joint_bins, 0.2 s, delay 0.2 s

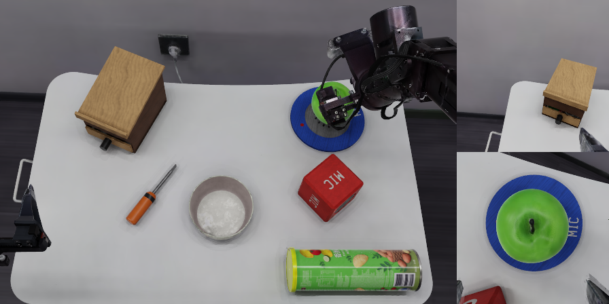R joints 9 114 84 -38 -5 -13, 455 -224 135, 33 15 -93, 38 -92 -1, 87. L joints -3 6 3 -5 -2 -3, 249 300 227, 98 -1 -19, 0 -100 5, 87. Camera 7 0 865, 43 -2 -90, 0 -100 2

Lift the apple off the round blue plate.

128 132 131 129 128 129 254 128 128 128 128 128 128 253
